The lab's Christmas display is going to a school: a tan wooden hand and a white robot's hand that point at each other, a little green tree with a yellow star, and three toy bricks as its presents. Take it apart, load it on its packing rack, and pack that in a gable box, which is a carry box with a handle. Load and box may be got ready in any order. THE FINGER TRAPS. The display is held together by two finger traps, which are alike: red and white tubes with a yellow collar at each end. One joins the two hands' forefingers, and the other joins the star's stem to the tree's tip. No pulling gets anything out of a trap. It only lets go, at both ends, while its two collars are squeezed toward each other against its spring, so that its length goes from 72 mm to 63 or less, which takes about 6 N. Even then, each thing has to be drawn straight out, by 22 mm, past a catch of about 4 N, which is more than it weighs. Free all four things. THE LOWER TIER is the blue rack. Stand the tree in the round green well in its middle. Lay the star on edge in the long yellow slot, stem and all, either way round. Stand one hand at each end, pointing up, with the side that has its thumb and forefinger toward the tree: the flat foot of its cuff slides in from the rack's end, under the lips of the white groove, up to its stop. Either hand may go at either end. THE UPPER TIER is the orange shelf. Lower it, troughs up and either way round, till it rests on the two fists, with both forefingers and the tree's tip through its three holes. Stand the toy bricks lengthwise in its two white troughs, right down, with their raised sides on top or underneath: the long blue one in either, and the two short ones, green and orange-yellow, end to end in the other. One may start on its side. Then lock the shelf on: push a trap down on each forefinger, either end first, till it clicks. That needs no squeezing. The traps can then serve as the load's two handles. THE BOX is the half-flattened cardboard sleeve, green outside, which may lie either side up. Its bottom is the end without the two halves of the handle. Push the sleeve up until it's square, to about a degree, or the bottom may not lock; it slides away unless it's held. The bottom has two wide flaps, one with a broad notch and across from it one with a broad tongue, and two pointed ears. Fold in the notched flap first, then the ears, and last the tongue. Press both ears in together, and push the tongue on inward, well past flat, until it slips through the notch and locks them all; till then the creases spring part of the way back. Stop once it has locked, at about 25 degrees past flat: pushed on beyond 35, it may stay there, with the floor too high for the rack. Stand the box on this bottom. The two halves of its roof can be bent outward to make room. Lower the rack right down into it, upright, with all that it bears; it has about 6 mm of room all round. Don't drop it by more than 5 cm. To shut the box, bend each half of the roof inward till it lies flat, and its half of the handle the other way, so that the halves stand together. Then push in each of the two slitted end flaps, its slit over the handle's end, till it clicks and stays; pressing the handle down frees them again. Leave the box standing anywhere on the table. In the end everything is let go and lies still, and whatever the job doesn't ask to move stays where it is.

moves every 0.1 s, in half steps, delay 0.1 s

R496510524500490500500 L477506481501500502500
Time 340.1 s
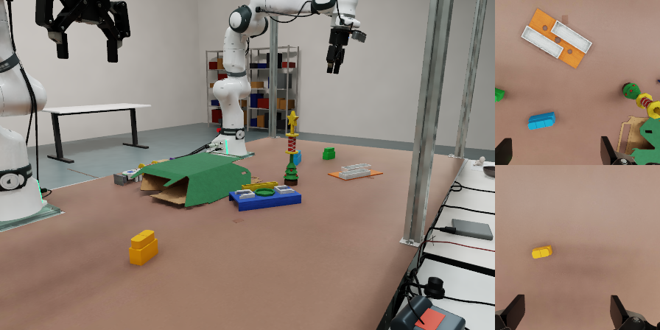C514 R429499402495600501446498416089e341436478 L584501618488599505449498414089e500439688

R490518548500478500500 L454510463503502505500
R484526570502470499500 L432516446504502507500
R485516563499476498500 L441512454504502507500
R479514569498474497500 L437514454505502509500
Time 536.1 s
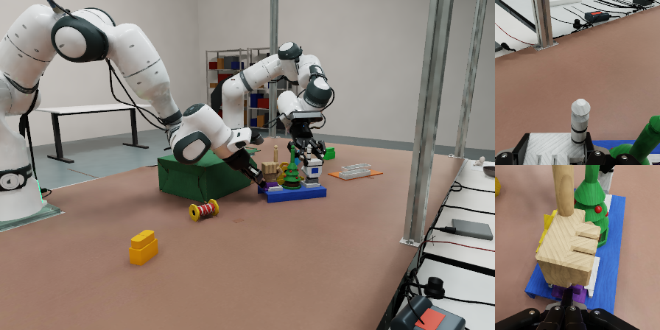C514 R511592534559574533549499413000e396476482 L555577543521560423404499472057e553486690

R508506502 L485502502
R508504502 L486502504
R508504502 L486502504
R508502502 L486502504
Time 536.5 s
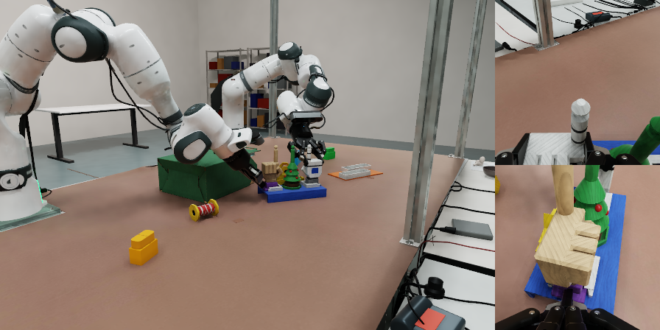C514 R511592534558574533550499413000e396476482 L555577543522560423404499472057e553486690

R504502500 L492500502
R500500500 L498498501
L498498501502500499515
L498498501502500499515
L498498501502500499515
L498498501502500499511
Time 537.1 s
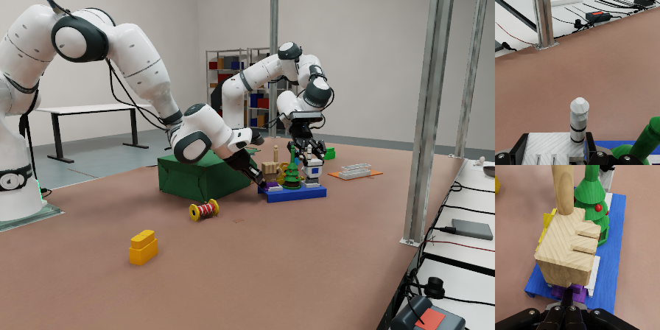C514 R511592534558574533550499413000e396476482 L555577542522560423404498472066e553486690

L505498504
L510498505
L513498506
L511500507
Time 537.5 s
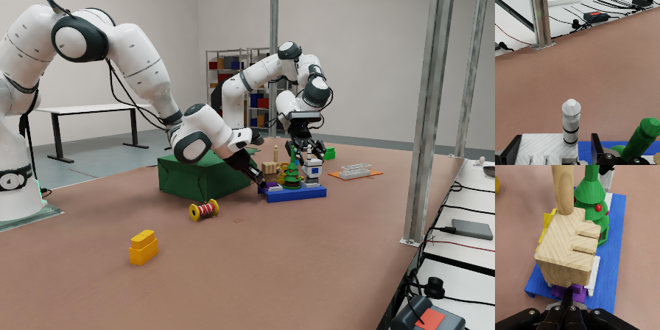C514 R511592534558574533550499413000e395476481 L554576542521560423404498472072e553485690

L510500505
L510500505
L510502505
R482478490 L505488523
R466456479 L501476539
R448436469501500502500 L497464553
R432428457501506509500 L493448572
R417430452502512518500 L491440585
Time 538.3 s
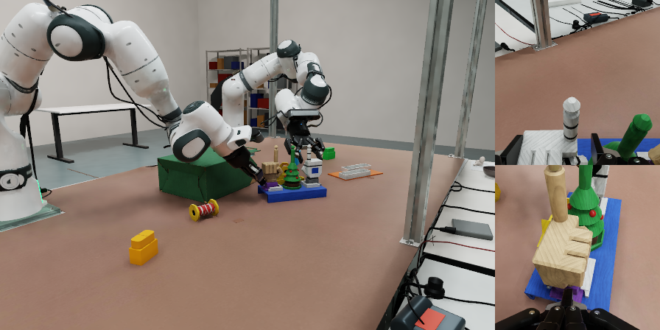C514 R510588532559573534548501412000e394474479 L553574545521560423404498472072e552482692

R422450464499510517500 L493452572
R424466464501520525500 L500458573504496502482
R428482467505528532500 L504462572506492506482
R430488463509534537500 L520472567508482514483
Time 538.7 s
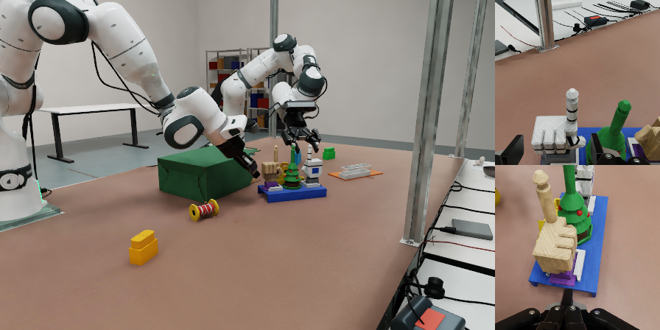C514 R505581526556577531543506410000e387465476 L551567554522560423404498471063e549474700

R433484459508538540500 L534478564510474520500
R434482454508538540500 L548486560513468525500
R435480451508540540500 L552490555513466529500
R436480452507540538500 L557494552513464529500e453442500
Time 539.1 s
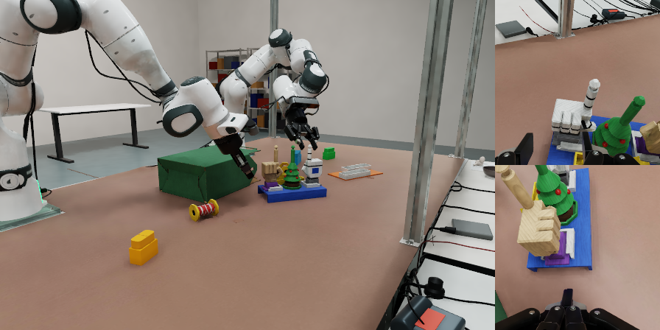C514 R499581522545585528525518405000e383460477 L554566562524567430410488458054e544467703

R436482452507542538500 L562496551515464528500e454446498
R438482451507542538500 L562496551514466527500
R441482449507542538500 L560496552514468527500
R446482442505534535500 L560496552512468528500
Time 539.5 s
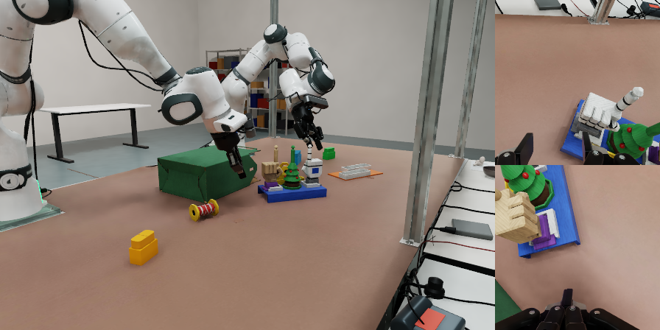C514 R492580517532591526503526404000e379455478 L561567568525577441424477439054e539461703

R447482436503528531500 L561496550512466528500
R444484424497512523540 L564496550512466528500
R440484417493500516540 L564498550512466528500
R436484410489484509540 L559496546511466526500
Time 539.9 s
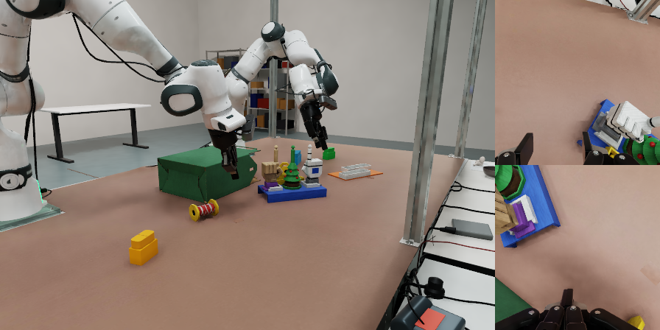C514 R487578509521594525490528405008e375453476 L569569576522585452442472424054e537458704

R429486407488470503540 L558496542509466527500
R436488426488474500531 L544494527505476520500
R431490425487472498518 L551492523504478518500
R426490421487466498505 L556494522505474520500
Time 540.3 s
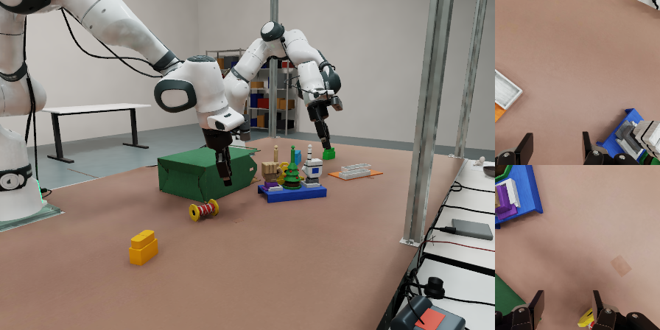C514 R482577498517595525502525403056e372451473 L575570583520591463461472412054e536458707

R432490434487472498500 L551494514502480518500
R428488424487470498500 L555494518502476518500
R425488419485466498500 L559498520504472521500e520520509
R433490433487472498500 L553498517502476518500e519518507
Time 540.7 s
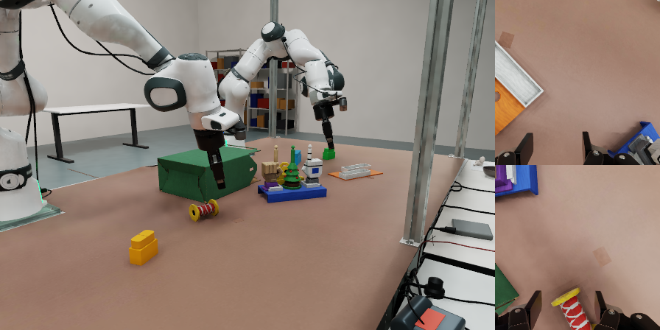C514 R477577489516596525520521404059e368449470 L581571588517594470475475406054e537459708

R429490426486472499500 L559498520503472517500
R426488421486468499500 L564504524505470516500
R431490432487472498500 L558504518504474514500
R428488424487470498500 L563506518507472515500
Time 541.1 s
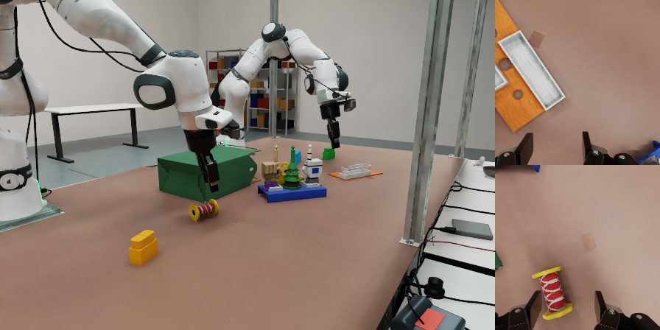C514 R471576479514596524537517409059e363447469 L587572594515596477492478403054e537459708

R422488419486468499500 L565510521507468515500
R428488429487472501500 L559508516506472513500
R425488424487472501500 L563512518506470513500
R423486420486468499500 L563514522507468515500
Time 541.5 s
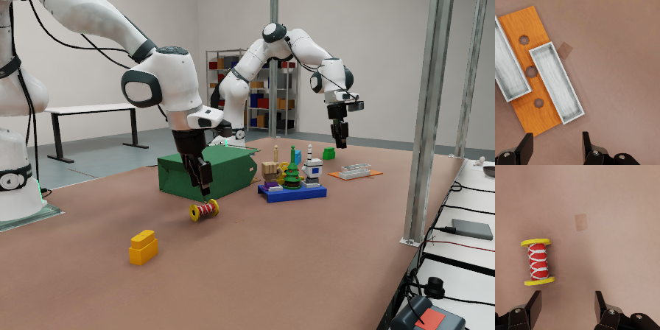C514 R465576469513597523553513416059e359445468 L594573600513598485508484402054e538460707

R426488428488472500500 L558514518507472515500
R423486423488470500500 L562516521507470515500
R420486420487468501500 L565518521507468515500
R425486426487472501500 L559518520507472515500
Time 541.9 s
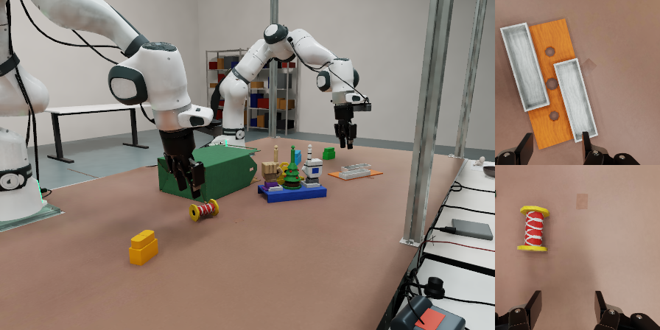C514 R459575459511597522567509427059e356444467 L601575605511599494525491404054e539461705

R423486423488472500500 L558526518506472513500e529536475
R419484421488470500500 L555534518505472516500e533542473
R421486424489472502500 L552536515504476514500
R420486422488472503500 L540560508502484511500
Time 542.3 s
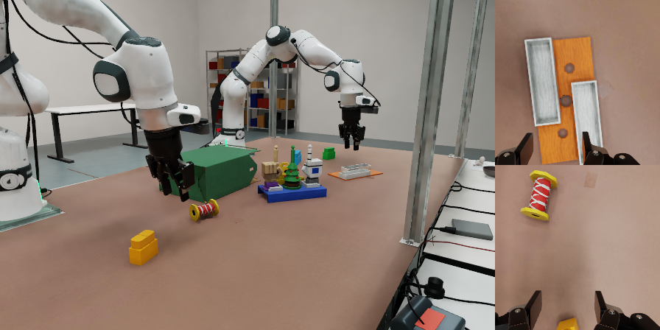C514 R453573448510597521580505440059e352442467 L608577610507600501540498408054e541464702

R420486422488470503500 L531582500499490510500
R421486424487470501500 L521598496498494508500
R418492419487470501500 L521580492497498507500
R418500419488470503500 L523554488
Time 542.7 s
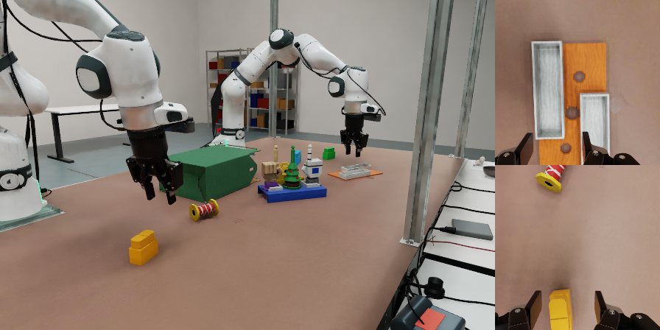C514 R446572438509598520589501455059e350441466 L609585613503600504546502411054e544468699

R426502433489476505500 L528530488
R440518455489486505500 L530516491
R452530475490494506500 L529514494
R461538486490498506500 L526514496
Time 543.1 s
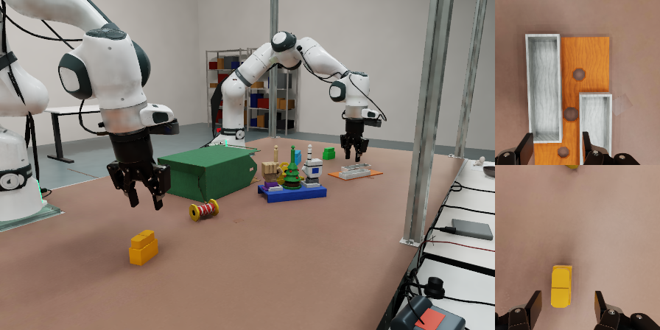C514 R441573430508598520594499466059e348441465 L609589612501600503547502412054e546470698

R468540487490498506500 L523516495
R473540483489498505500 L523516495
R477538481489500505500 L523516495
R477536481489500505500 L523516495
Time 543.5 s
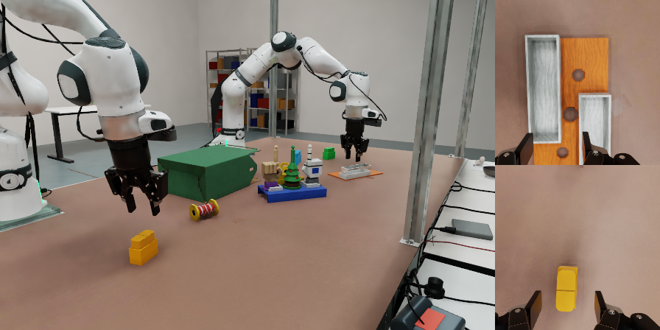C514 R439577431507598520594500467059e348442464 L609589612501600503547502412054e546471698

R477534481489500505500 L523516495
R477534481489502505500 L520516495
R477530481489502505500 L516516495
R477524481489502505500 L509512495
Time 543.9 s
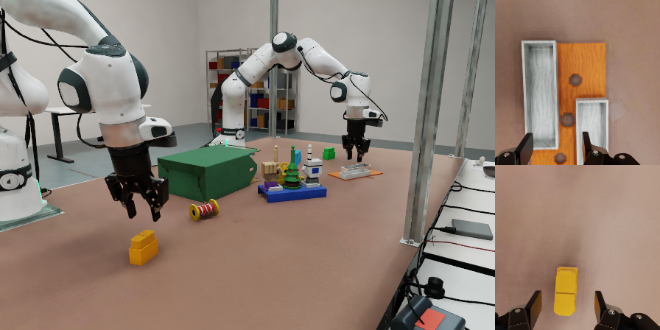C514 R439580431507598520595499468059e349443462 L612590612503600503546501411054e547472698

R477518481489502505500 L504506495
R477514481489502505500
R477512481487502506500 L502496499
R477512481487502506500 L501496502
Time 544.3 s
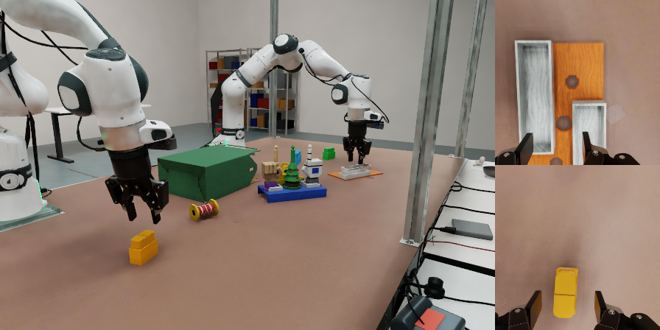C514 R439581431507598520595499468059e350444461 L612591611502600502547500412054e548473698

R477512481489504505500 L501496502
R477512481489504505500 L499496503
R477512481489504505500 L499496503
R477512481490504506500 L499496503
R477512481490504506500 L499496503
R477512481490504506500 L499496503
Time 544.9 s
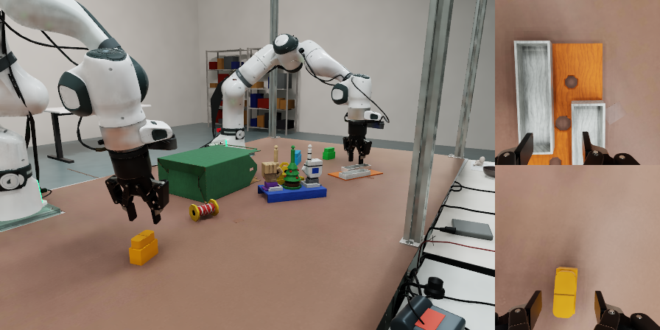C514 R439581431507598520595499469059e350444461 L613591611502600502546500411054e548473698

R477512481490504506500 L499496503
R477512481490504506500 L499496503
R480510486490504504500 L499496503
R486506492492502502500 L499496503
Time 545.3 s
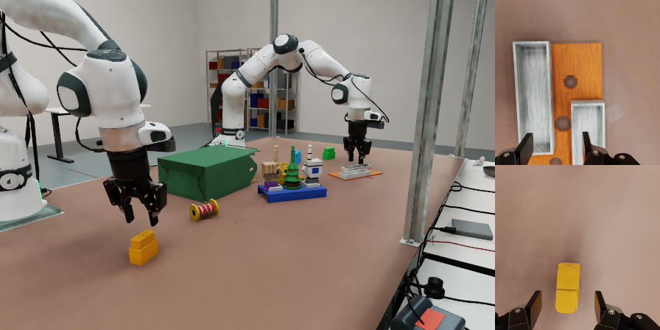C514 R438582430506598518595500468059e350444461 L613591611502600501545500411054e548473698

R491500496 L499496503
R493496497 L498498504
R495496496 L498498504
R495496496 L498498504
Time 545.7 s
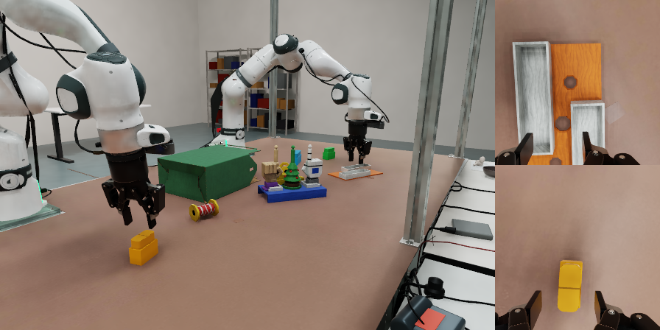C514 R437583430505598517595500468059e350444461 L613591611502600501545500411054e548473698

R494496494 L498498504
R495496496 L498498504
R495496496 L498498504
R495496496 L498498504
R495496496 L497498502
R495496496 L497498502
R495496496 L497500502
R495494499 L495500503
R495494499 L495502503
